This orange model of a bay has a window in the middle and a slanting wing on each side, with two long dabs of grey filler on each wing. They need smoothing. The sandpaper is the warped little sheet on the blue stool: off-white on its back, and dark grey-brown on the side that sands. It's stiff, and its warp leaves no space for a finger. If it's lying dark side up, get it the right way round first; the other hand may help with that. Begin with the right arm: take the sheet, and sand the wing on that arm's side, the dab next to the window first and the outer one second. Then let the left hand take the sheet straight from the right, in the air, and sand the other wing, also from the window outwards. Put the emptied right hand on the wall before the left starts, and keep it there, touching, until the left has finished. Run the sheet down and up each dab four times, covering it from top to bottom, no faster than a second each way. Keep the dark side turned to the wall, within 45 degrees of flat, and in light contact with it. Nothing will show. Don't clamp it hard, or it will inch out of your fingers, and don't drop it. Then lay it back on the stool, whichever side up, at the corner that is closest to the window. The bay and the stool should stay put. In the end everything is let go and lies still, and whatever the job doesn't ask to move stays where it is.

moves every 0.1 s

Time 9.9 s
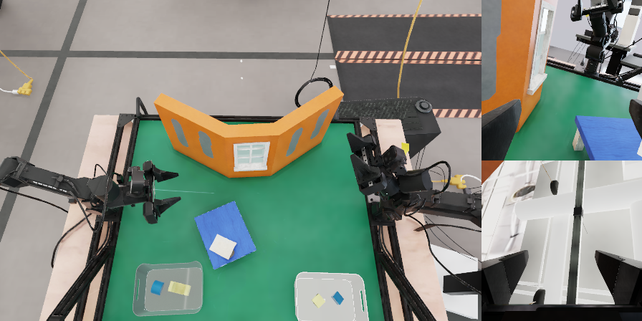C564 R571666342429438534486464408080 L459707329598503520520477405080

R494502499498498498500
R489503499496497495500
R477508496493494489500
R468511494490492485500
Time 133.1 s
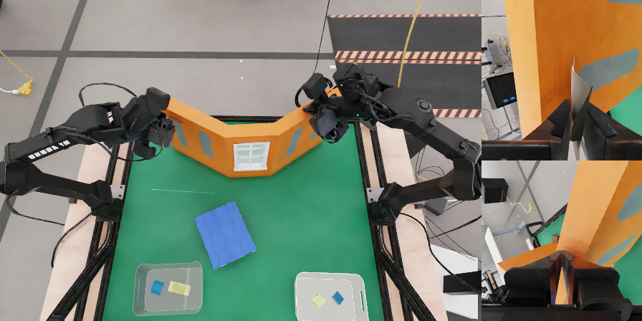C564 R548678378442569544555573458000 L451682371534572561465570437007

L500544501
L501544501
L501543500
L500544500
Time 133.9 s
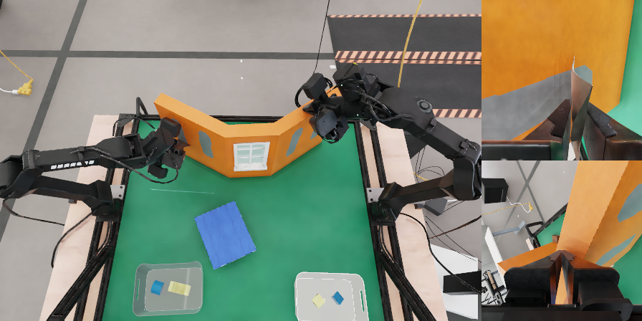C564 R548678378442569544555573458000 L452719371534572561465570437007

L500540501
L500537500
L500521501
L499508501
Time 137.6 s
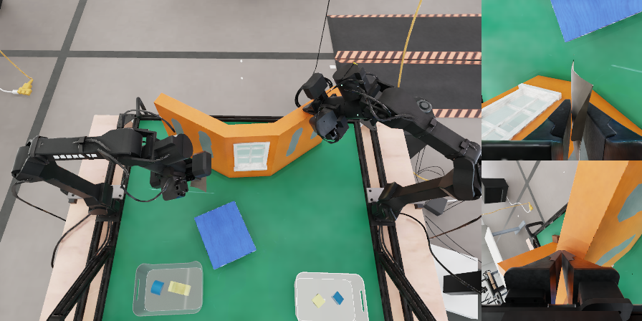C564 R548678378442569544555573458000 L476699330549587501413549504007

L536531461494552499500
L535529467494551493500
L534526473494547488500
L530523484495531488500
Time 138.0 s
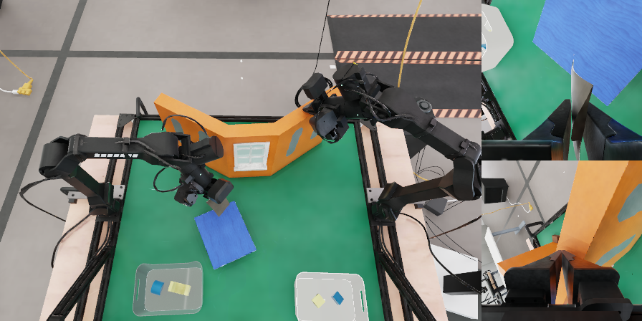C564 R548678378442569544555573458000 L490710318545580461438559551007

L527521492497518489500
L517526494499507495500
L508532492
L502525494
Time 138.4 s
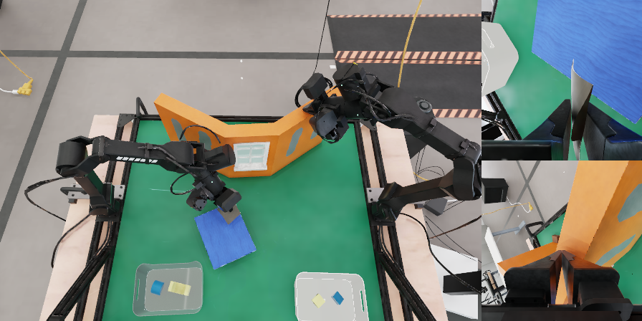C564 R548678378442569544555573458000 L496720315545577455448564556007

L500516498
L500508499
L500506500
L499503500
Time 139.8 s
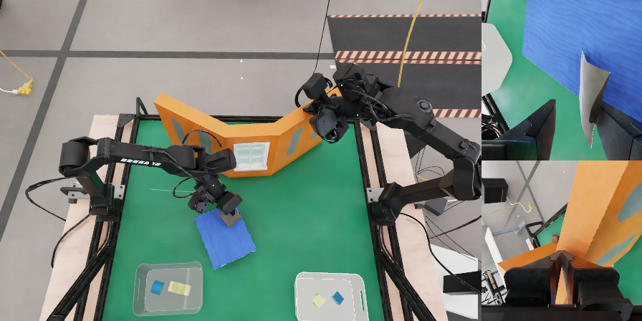C564 R548678378442569544555573458000 L497725315545577455447564556028

hold
hold
R500499499 L500500501500500500517
R501498500 L499501500500500500517
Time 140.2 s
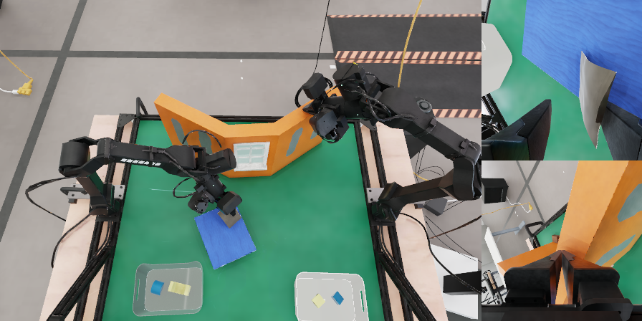C564 R548678377443569544555572458000 L497725315545577455447564556039

R501495499 L498502501500500500526
R502492498 L497503502500500500518
R502489497 L497503502499500500527
R503487497 L497503502499500501518
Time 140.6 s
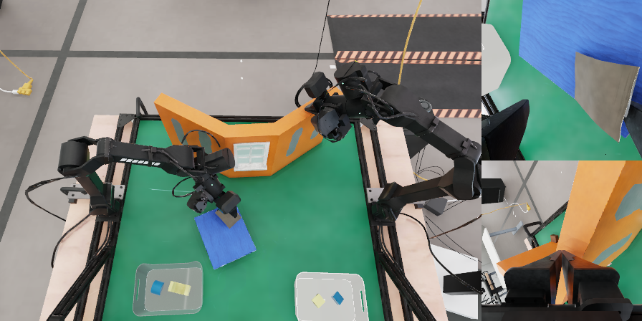C564 R549677377444570543556571458000 L496726315545577454447564556068

R504485497 L493505506500500501512
R504486497 L490505509
R505485496501500502508 L489500511
R505485496501500502508 L489494512
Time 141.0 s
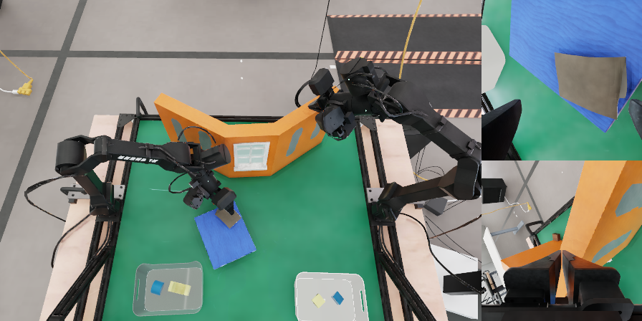C564 R551673376443570544556571458001 L493727318545577454447564556079

R508482493501500501525 L485482511
R511479491500500500521 L481475510501500499500
R514479490500500501531 L476469507
R514480490501500501520 L473469504500500501500
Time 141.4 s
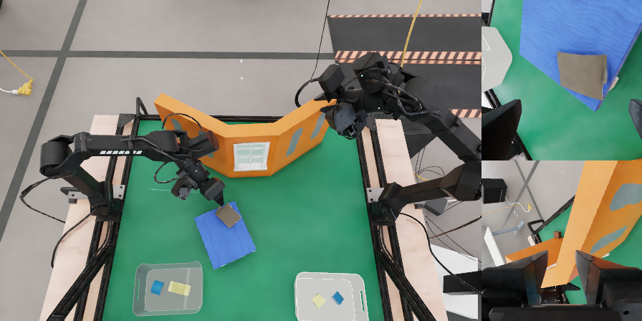C564 R555666373444570543556571457032 L486718322546577455448564556079

R511483491501500501531 L477476502
R509487493501500501521 L483483501
R505492497500500501512 L491492500
R502496499 L497498500
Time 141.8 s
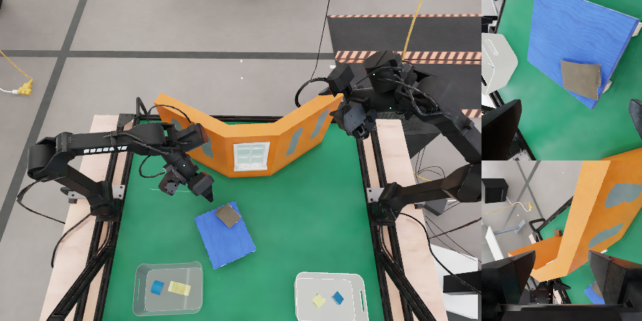C564 R559662370443570544556572458063 L478710323545577454447564556079

R501496500
R500498499
R500497500
hold
R500498499
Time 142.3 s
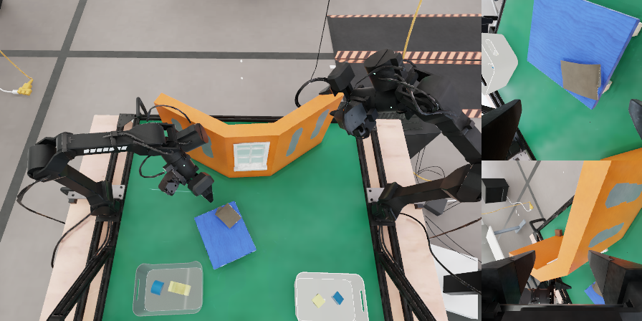C564 R559661370443570543555572458063 L478710323545577454447564556079

hold
hold
hold
hold
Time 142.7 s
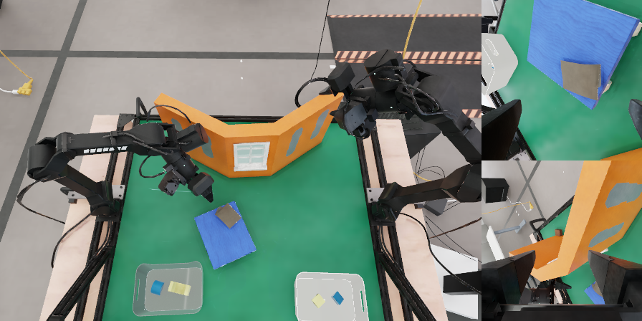C564 R559661370443570543555572458063 L478710323545577454447564556079

hold
hold
hold
hold
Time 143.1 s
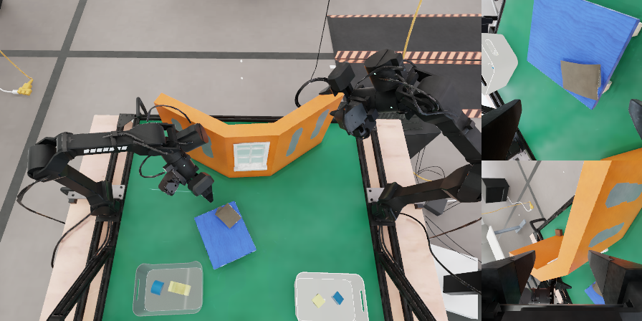C564 R559661370443569544555572458063 L478710323545577454447564556079

hold
hold
hold
hold
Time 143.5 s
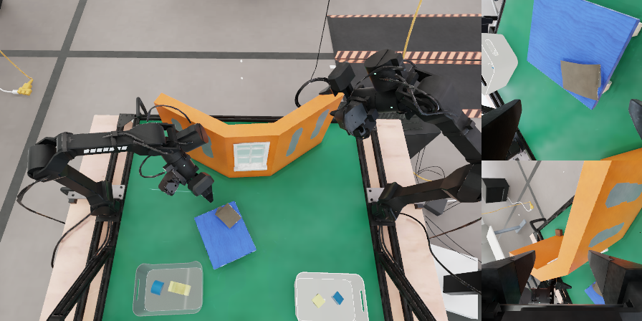C564 R559661370443569544555572458063 L478710323545577454447564556079

done
